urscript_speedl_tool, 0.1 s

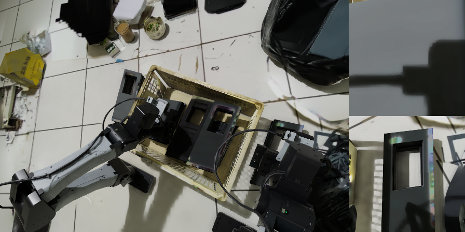R 121 616 26, 19 87 44, 92 0 -40, 97. L -255 699 170, 19 89 42, 91 1 -42, 97. Camera 756, -28 93 25, 96 29 0

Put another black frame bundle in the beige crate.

speedl(in_tool([0.000, 0.000, 0.000, 0.00, 0.00, 0.00]), a=5) # right
rq_move(0) # right
speedl(in_tool([0.035, -0.004, -0.089, 0.02, -0.05, 0.07]), a=5) # left
rq_move(1) # left
